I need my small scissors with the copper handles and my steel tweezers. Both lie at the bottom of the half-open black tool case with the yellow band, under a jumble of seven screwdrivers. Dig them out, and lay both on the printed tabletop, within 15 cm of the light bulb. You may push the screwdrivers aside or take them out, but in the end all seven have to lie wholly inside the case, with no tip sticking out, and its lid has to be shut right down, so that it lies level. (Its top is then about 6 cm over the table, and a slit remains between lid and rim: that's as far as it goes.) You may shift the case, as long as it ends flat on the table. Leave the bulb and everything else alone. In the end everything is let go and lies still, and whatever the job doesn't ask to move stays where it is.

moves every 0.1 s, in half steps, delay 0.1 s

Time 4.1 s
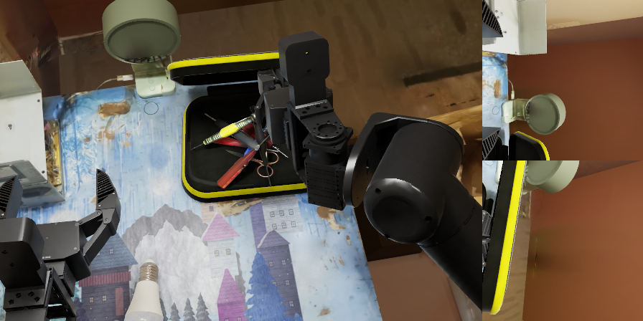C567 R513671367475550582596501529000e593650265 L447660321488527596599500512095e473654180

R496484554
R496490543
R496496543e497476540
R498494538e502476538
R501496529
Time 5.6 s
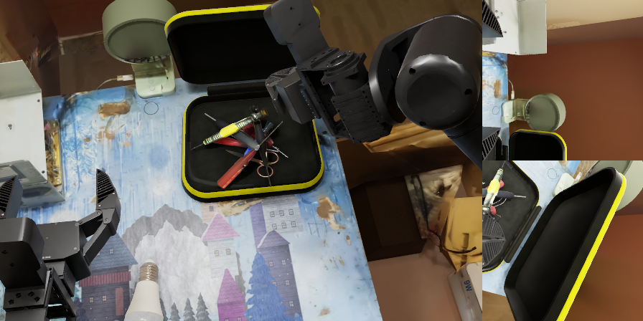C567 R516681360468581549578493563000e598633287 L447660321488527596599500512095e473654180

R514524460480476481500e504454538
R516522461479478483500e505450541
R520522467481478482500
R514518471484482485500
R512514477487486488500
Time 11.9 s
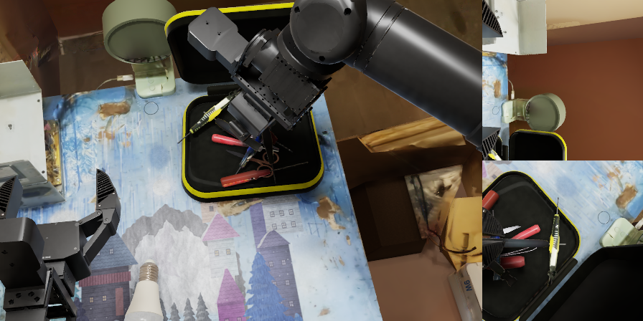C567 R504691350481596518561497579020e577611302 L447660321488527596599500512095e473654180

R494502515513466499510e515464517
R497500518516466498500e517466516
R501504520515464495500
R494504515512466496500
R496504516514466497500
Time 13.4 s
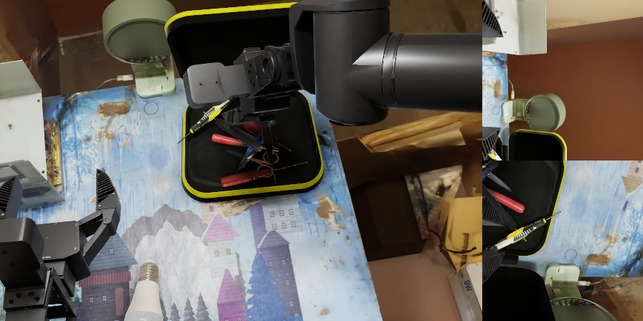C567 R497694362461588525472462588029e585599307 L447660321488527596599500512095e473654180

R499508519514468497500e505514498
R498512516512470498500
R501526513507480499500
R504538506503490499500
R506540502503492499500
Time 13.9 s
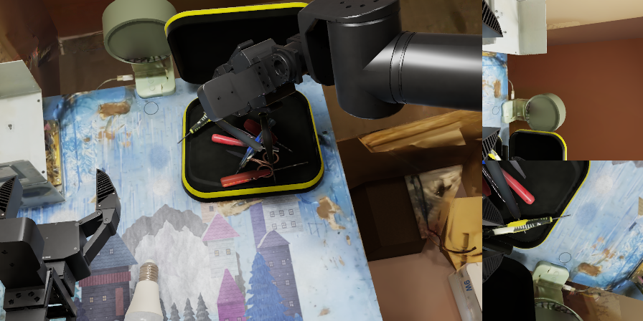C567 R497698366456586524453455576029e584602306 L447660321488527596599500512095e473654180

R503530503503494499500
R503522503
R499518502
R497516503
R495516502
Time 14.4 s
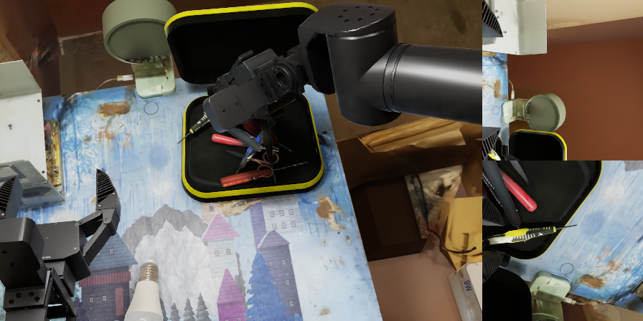C567 R497703366455586524451454574029e581606304 L447660321488527596599500512095e473654180

R495514502
R495514502
R497510503e494518493
R499504502e500514494
hold
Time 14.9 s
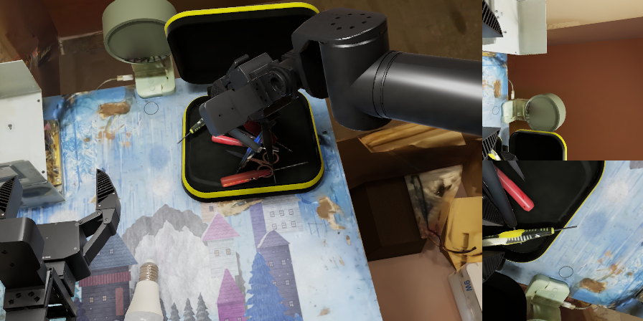C567 R495706367455586523450454574029e579609303 L447660321488527596599500512095e473654180

hold
hold
hold
hold
hold
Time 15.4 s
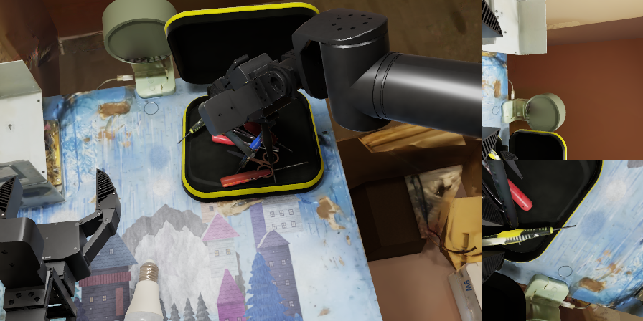C567 R495706367455586524450454574029e579610303 L447660321488527596599500512095e473654180

hold
hold
R499504502
R497506501
R494504498
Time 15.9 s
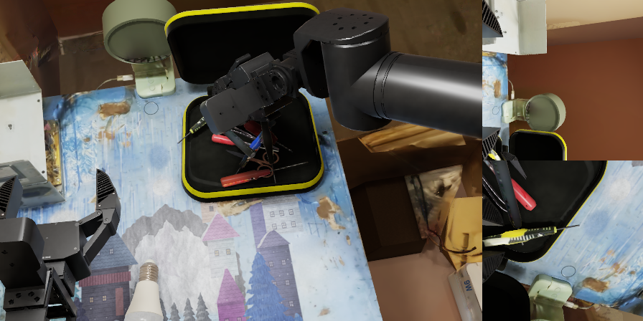C567 R496706368456586524451454574029e578610303 L447660321488527596599500512095e473654180

R493502495
R494500498
R494498498
R495498496
R495498496
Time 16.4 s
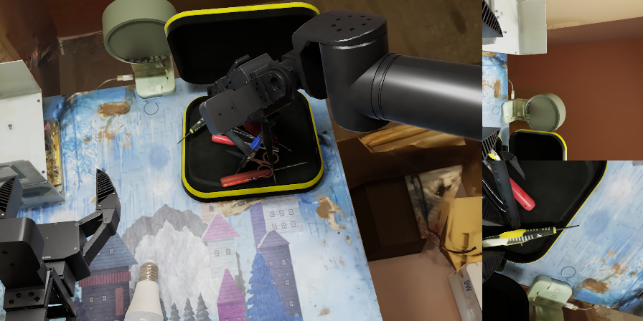C567 R496707367456586524451454574029e578610302 L447660321488527596599500512095e473654180

hold
hold
hold
R500500500500498500471
R500500500500498500471
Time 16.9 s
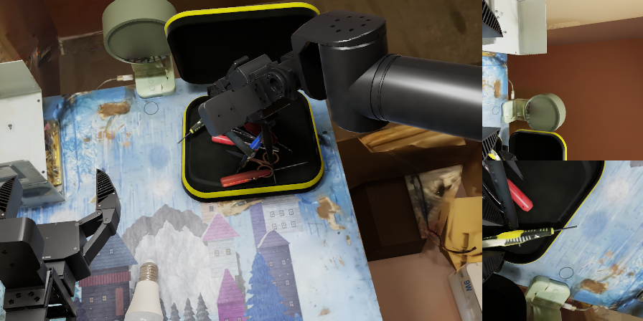C567 R495707367455586523450454574021e578610302 L447660321488527596599500512095e473654180

R501500503501500498480
R502500501501500498487
R500500500500500500487
R500502500500500500487
R500490500
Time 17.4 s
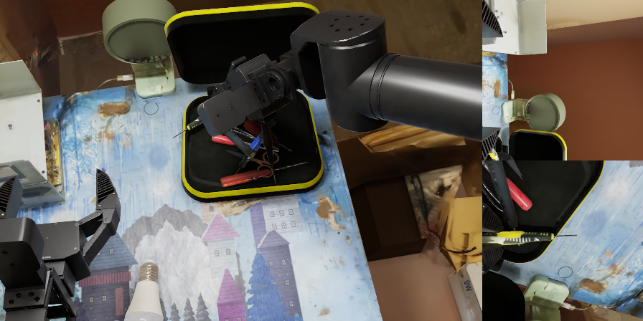C567 R495706367456586524450454574014e578610303 L447660321488527596599500512095e473654180

R500476500
R514480501500514500490
R526494504501528498490
R527500498501532498490
R523498496500532500490
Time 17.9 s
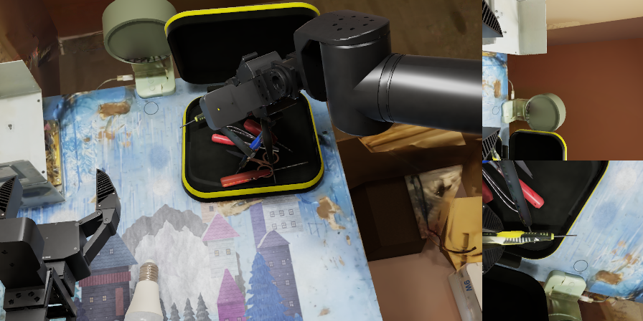C567 R500704368462587532463454581014e583608304 L447660321488527596599500512095e473654180

R527498496500532500490
R529500499501532498490
R523500496501530498490e506520491
R519500497500526500490e504522491
R513502494499520502490
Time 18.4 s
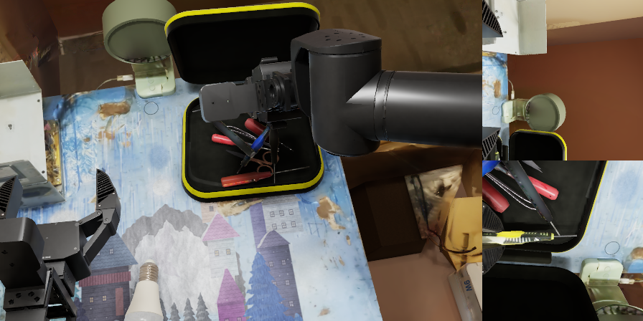C567 R508704368474587542486454588014e585610303 L447660321488527596599500512095e473654180

R509506499500510500490
R501512498
R500516500
R500516500
R500514500
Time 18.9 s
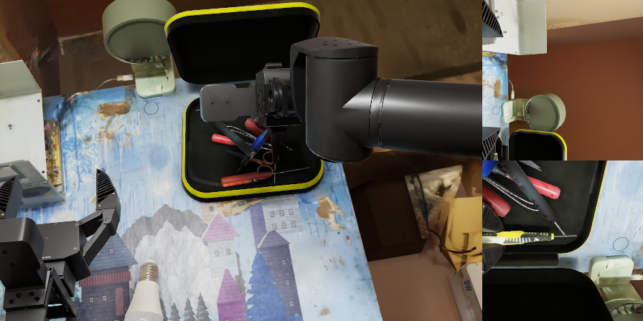C567 R509706369476587543490454588014e584612302 L447660321488527596599500512095e473654180

R499508497
hold
hold
hold
hold
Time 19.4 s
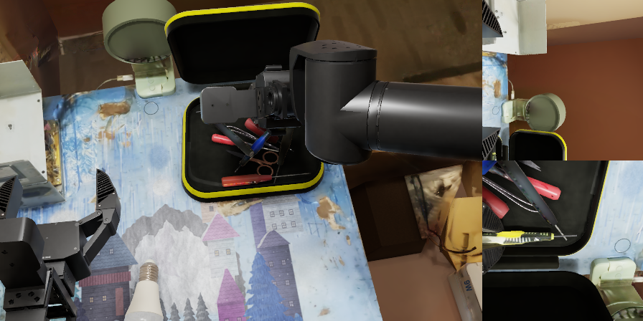C567 R509707369476587543490454588014e584613302 L447660321488527596599500512095e473654180

hold
R500500500500500500514
R500498500500500500510
R500464496496498499508
R500430494494496498500
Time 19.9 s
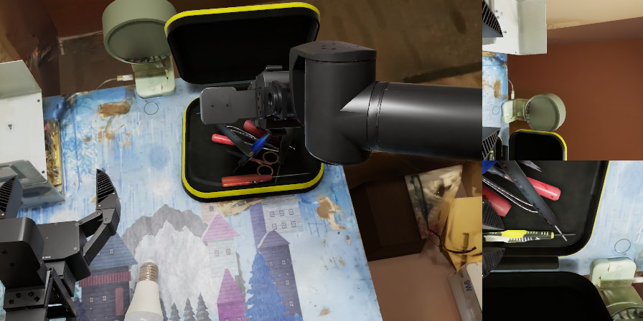C567 R509706367476588541489456589022e584611303 L447660321488527596599500512095e473654180

R498440488487488495500
R498472473476480490500
R501488470472478489500
R501490475475480488500
R502492479477482488500
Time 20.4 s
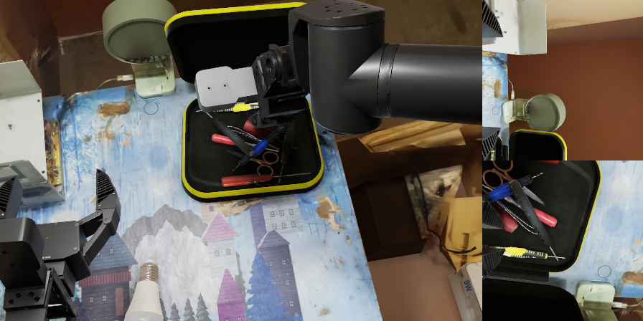C567 R509698359479596517472477593022e584602306 L447660321488527596599500512095e473654180

R501494481480484490500
R504494491486488492500
R501496496493494497500
R501496496494496498500
R502496490489492496500
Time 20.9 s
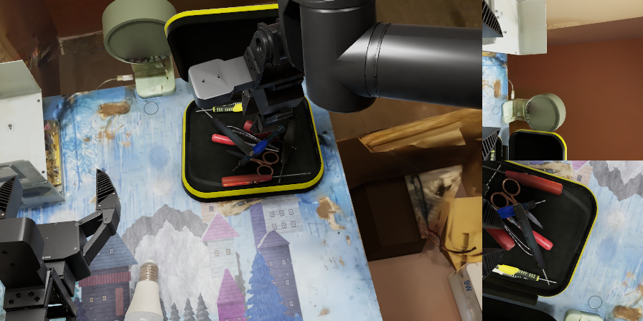C567 R509697355484599503462491592022e579600306 L447660321488527596599500512095e473654180

R500494489490490494500
R501494492490492494500e486508497
R501496492491494496500e489512496
R498500495
hold
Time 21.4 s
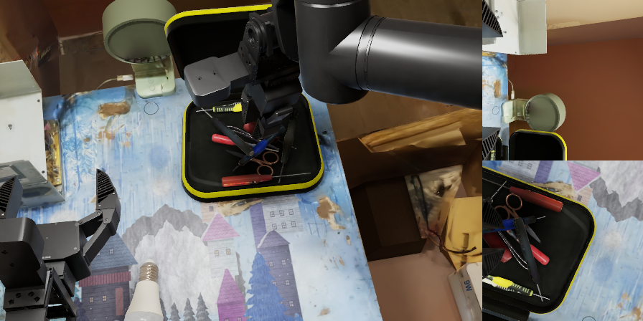C567 R509697352488599493456501590022e576601305 L447660321488527596599500512095e473654180

hold
hold
hold
R500526500497500507478
R501556498496500516478
R503550497496502509485
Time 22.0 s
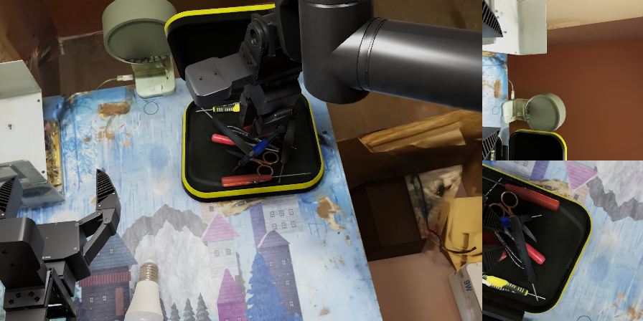C567 R508702352482598492455499589001e575603305 L447660321488527596599500512095e473654180

R501526496
R472506489
R457504478
R449506475
R453510477
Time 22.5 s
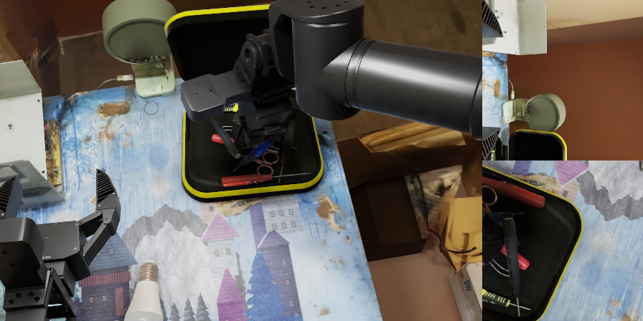C567 R501705348481598491455499589000e571608302 L447660321488527596599500512095e473654180

R462510483
R468506487e475518486
R479504494e486516488
R483504489
R496486499
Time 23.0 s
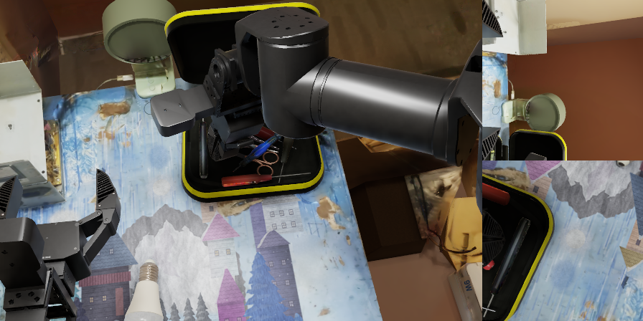C567 R494707345481598491455499589000e566610299 L447660321488527596599500512095e473654180

R507470505
R528462511506494502500
R541466510507486505500
R540476507505488504500
R531490504506488502500
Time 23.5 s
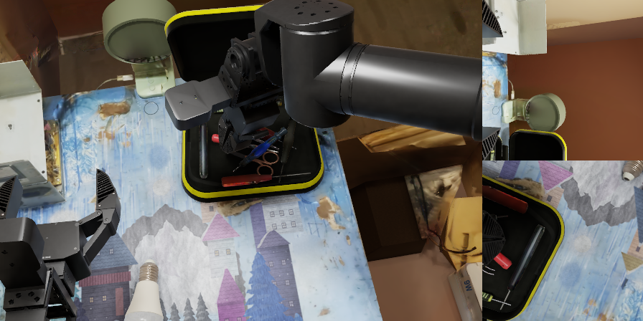C567 R501700346479598493450496587000e576607303 L447660321488527596599500512095e473654180

R527500502506488502500
R529504503504490501500
R523502503504492501500
R516500502504494501500
R516500504502494501500
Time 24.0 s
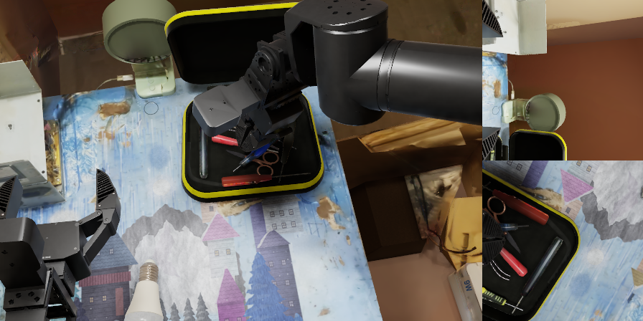C567 R506700347478597494443492582000e584606305 L447660321488527596599500512095e473654180

R516500504502494501500e520508497
R517500505504496501500e522508498
R513502499501496503500
R505500498
hold
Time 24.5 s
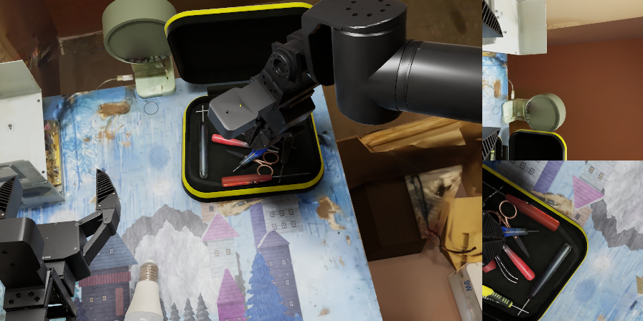C567 R509700347477597495440490579000e588606305 L447660321488527596599500512095e473654180

hold
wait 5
R506510500504500500526
R512518498509498499526
R512516492507498499521
R504514491503498499509
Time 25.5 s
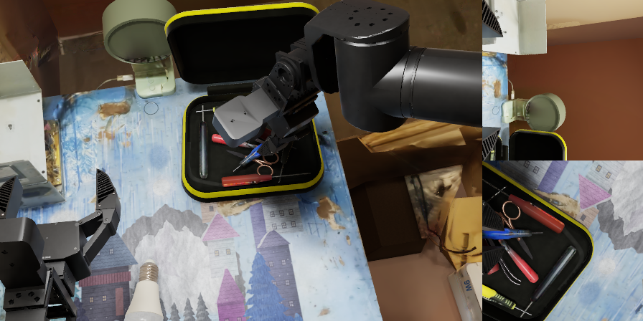C567 R511702347478598500439486578023e590607305 L447660321488527596599500512095e473654180

R498514495
R495516496
R495516496
R497516497
R499512497
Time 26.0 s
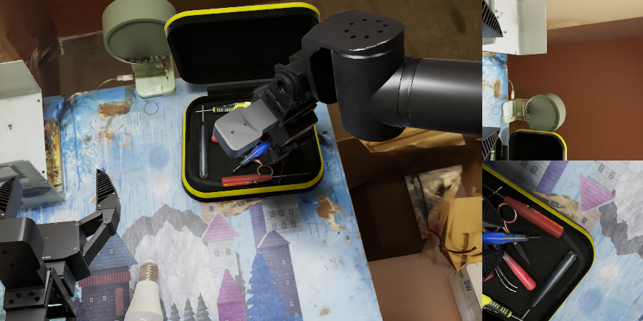C567 R511706347478598500439486578025e589608304 L447660321488527596599500512095e473654180

R498506499
hold
hold
hold
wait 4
R500500500499500502474
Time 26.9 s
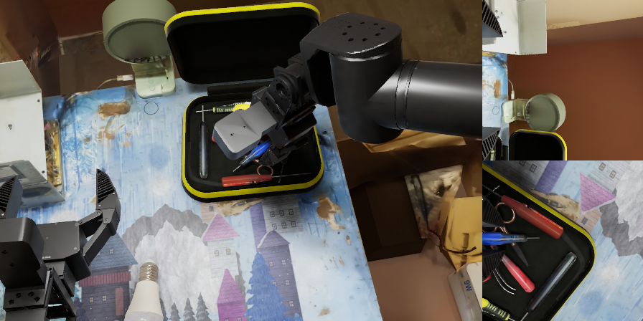C567 R511707347478598500439486578025e589609304 L447660321488527596599500512095e473654180

R500500500499500502474
R502500501500502500483
R502500501500502500486
R500500500500500500486
R500500500500500500486
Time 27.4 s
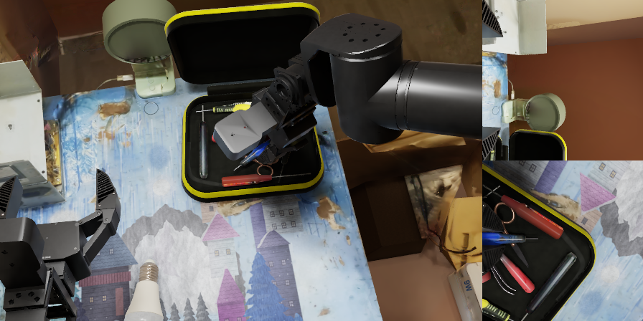C567 R511707347478598500439486578015e589609304 L447660321488527596599500512095e473654180

R498478499
R498456499
R494464521501512507490
R491488539504526512490
R497502544506532513490
R496502543504530512490
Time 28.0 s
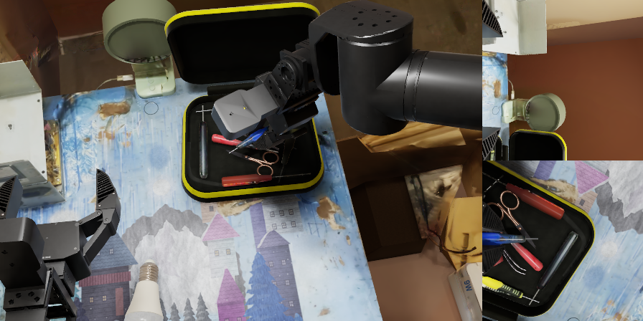C567 R509701353471596506452480586015e591608304 L447660321488527596599500512095e473654180

R496502543504530512490
R492502546506530513490
R492502542503530514490
R493502540503528514490
R497502525501518507490
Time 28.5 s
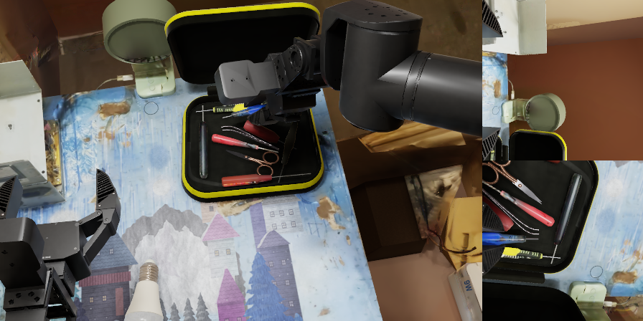C567 R508702365463591519480472594015e590612302 L447660321488527596599500512095e473654180

R496502520502514505490
R492500525503516508490
R496502522501516507490
R498502516500512504490
R499506508501506503490
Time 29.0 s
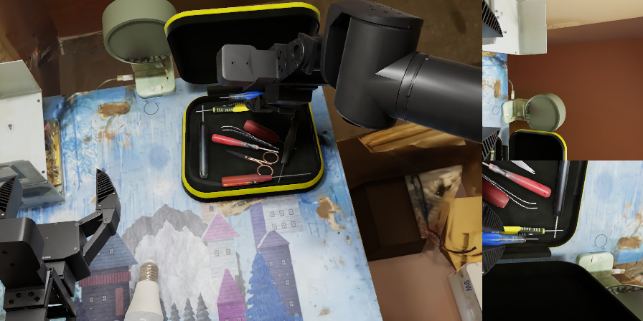C567 R507702370461589525493470595015e588615301 L447660321488527596599500512095e473654180

R499512502
R498516499
R498514499
R500512500
R498508499
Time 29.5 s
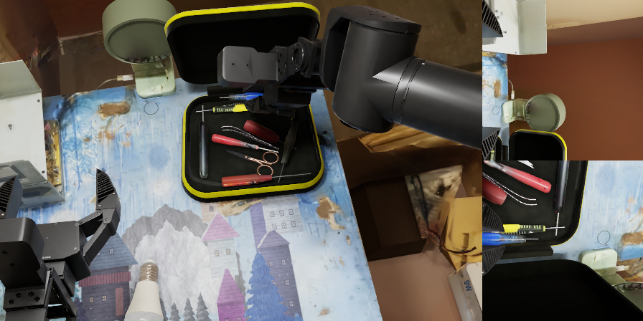C567 R507705370461588526495470595015e587616300 L447660321488527596599500512095e473654180

R498504499
hold
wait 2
R498500499500500500514
R498498499500500500509
R500476489493506497507
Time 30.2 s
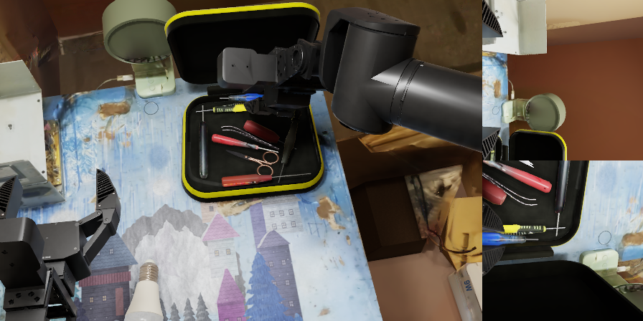C567 R507705370461588526495470595021e587616301 L447660321488527596599500512095e473654180

R501454481487512495500
R496460473483516495500
R499482465479520494500
R499494459478522491500
R496492462478522491500
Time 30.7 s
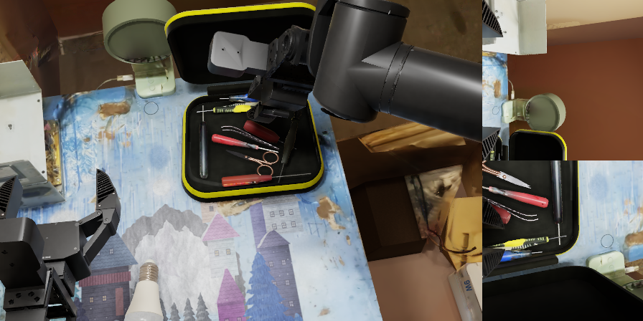C567 R509700363470594517508485599023e585613302 L447660321488527596599500512095e473654180

R498494467479522494500
R501496475483520495500
R502496479487514495500
R498496488493508497500
R498496488492506499500
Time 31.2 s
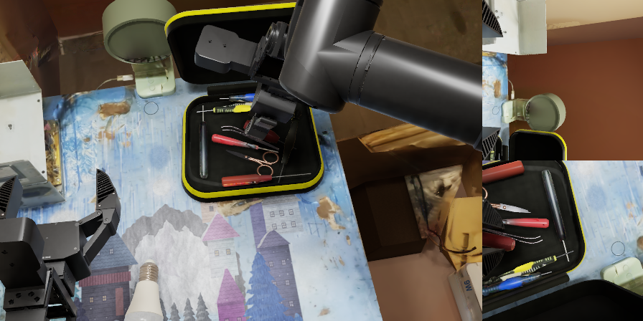C567 R508700355478597506523499597023e577612301 L447660321488527596599500512095e473654180

R501496486490508498500
R501496487491510496500
R499496487491510496500
R500496485491510496500
R500496489494506498500
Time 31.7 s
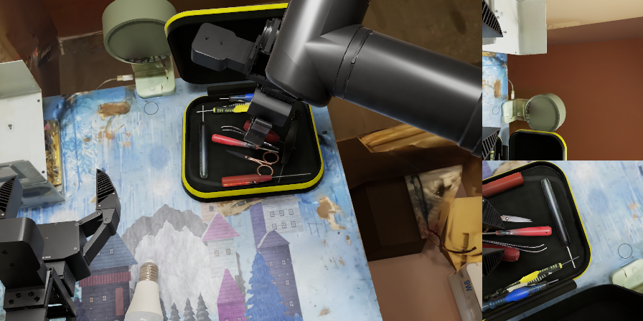C567 R509700351481598500531506595023e573611301 L447660321488527596599500512095e473654180

R499496497
hold
hold
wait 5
R474508516508502507477
R451518532516504515477
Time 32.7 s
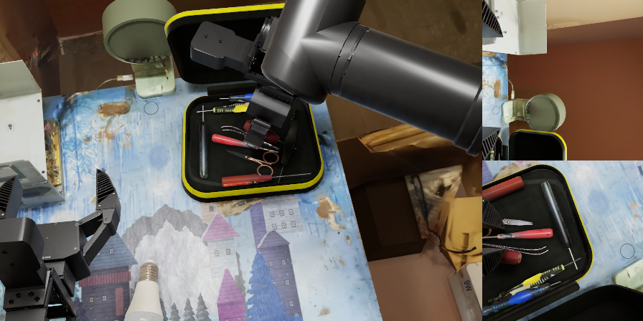C567 R507699353479598502532505595015e571612300 L447660321488527596599500512095e473654180

R457522522513502512485
R469536513510502508500
R465548516510502508500
R480536496505502504500
R494514483
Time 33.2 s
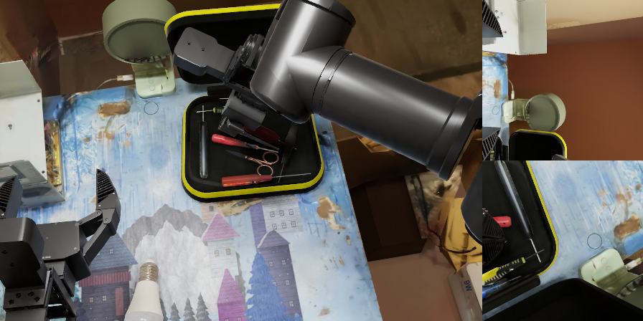C567 R497708357472595512534499594000e566616297 L447660321488527596599500512095e473654180

R494502478
R493502474
R523502481491504496500
R553504491483508493500
R569504495485510490500
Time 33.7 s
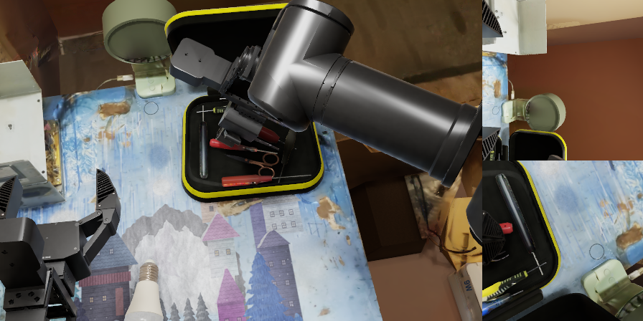C567 R500707352473596507536503593000e568617297 L447660321488527596599500512095e473654180

R564502491487508488500
R532498491491504494500
R515500510
R515502521
R517504528e494482509
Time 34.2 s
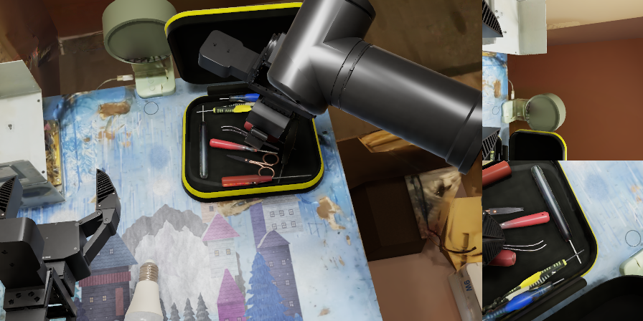C567 R509707353478597501540508591000e571615299 L447660321488527596599500512095e473654180

R514504525
R515502521
R504500506503502499500
R493498495502504501500
R487496488
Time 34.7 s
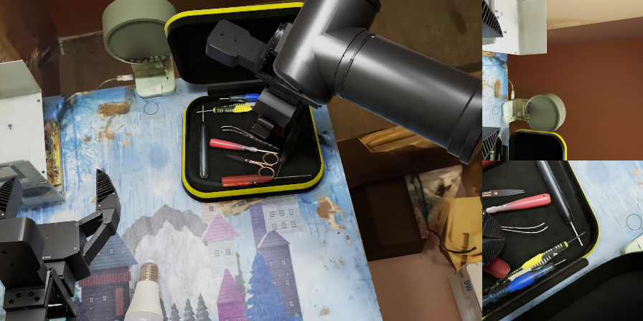C567 R510707356478597503542507591000e569613299 L447660321488527596599500512095e473654180

R491498490500504500500
R491498490500506500500
R491498490
R494498493
hold
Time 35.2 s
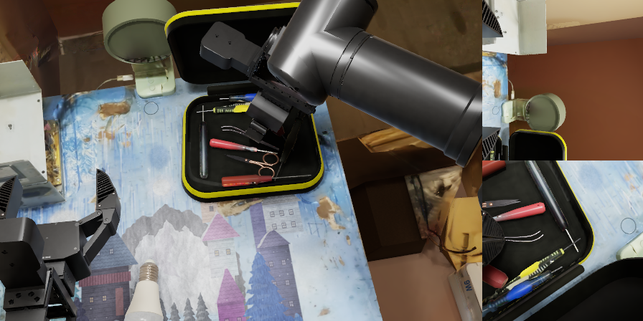C567 R508706354478597503544507589000e568613299 L447660321488527596599500512095e473654180

hold
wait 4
R501504503498502495514
R501506503497506492514
R499508502500504496512
R504512501501500498505
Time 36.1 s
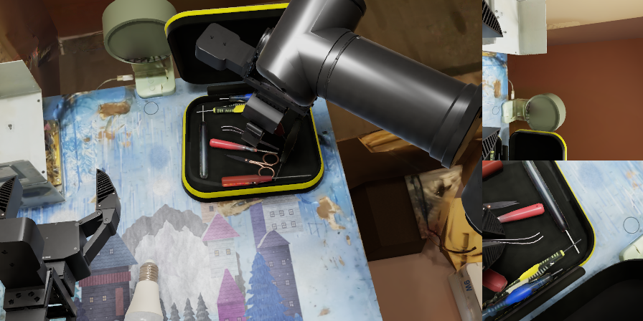C567 R508707354481598502547507588012e565613298 L447660321488527596599500512095e473654180

R504514500
R501514496
R499508497
R499504497
hold
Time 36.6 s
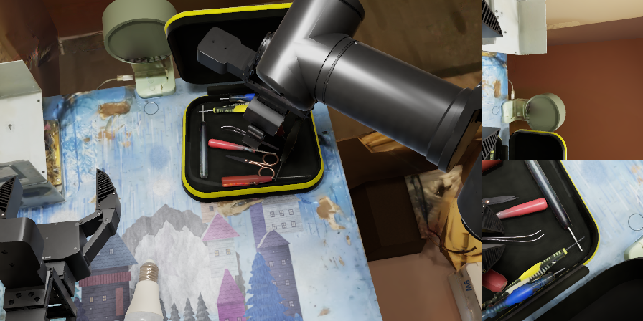C567 R509709354481598503546507588013e564613297 L447660321488527596599500512095e473654180

hold
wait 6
R498502499498500499487
R498502499498500499487
R501502503502500501492
R504502501502500501494
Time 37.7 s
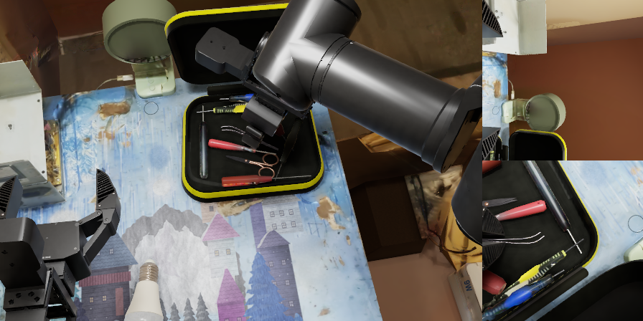C567 R508709354481598503546507588007e563613297 L447660321488527596599500512095e473654180

R504502500498500499494
R503502499498500499494
R504480500
R504458500
R499442504
